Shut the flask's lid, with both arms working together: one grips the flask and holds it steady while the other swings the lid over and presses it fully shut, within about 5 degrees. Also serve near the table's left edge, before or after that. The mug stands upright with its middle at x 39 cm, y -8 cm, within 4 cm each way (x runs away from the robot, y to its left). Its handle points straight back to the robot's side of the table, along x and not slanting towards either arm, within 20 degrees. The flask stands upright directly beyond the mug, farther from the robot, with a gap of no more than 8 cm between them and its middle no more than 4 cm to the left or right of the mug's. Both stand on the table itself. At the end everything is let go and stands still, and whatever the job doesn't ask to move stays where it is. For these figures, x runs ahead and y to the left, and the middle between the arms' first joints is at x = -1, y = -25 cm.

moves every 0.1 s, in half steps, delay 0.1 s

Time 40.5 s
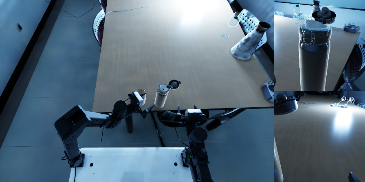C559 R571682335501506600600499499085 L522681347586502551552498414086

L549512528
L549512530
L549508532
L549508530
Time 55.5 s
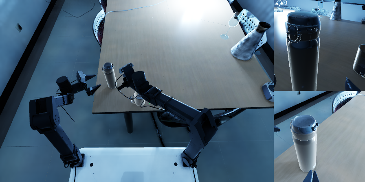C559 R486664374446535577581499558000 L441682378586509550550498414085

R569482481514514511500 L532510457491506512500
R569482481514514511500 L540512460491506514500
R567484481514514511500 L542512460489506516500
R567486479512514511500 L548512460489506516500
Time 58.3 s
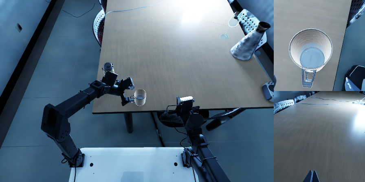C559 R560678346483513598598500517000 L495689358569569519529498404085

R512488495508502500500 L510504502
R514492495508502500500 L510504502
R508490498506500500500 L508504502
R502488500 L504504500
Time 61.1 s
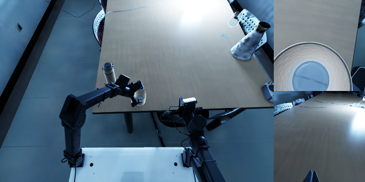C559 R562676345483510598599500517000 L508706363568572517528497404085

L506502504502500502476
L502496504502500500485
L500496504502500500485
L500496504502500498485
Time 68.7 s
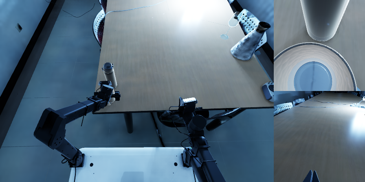C559 R562676345483510598599500517000 L455705368497572570600499505085

L498458456
L496458454
L496458456
L496454458
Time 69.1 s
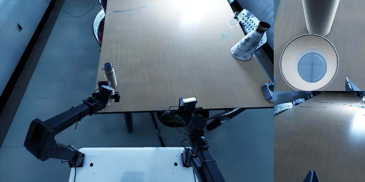C559 R562676345483510598599500517000 L456694360498572570600499505085

L496452458
L495472472
L495494488
L494504498
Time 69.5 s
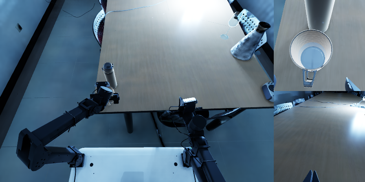C559 R562676345483510598599500517000 L456688355498572570600499505085

L496502500
L496502500
L496502500
hold
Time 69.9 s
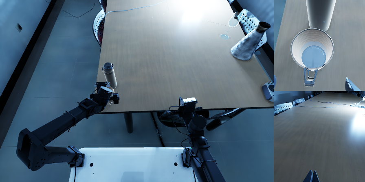C559 R562676345483510598599500517000 L456688355497572569600499505085

hold
hold
hold
hold
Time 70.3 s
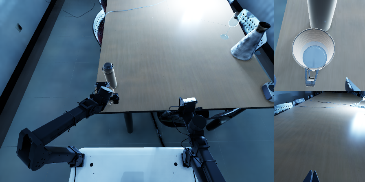C559 R562676345483510598599500517000 L455688355496572569600500506085

hold
hold
hold
hold
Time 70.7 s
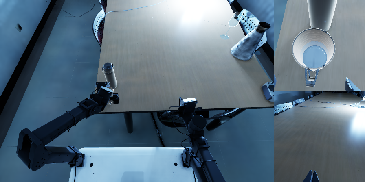C559 R562676345483510598599500517000 L455688355496572569600500506085

hold
hold
hold
hold
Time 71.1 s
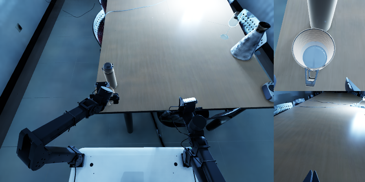C559 R562676345483510598599500517000 L455688355496572569600500506085

hold
hold
hold
hold
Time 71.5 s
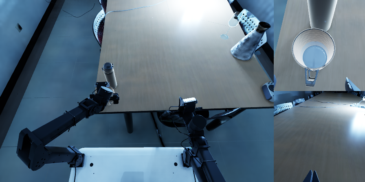C559 R562676345483510598599500517000 L455688355496572569600500506085

done
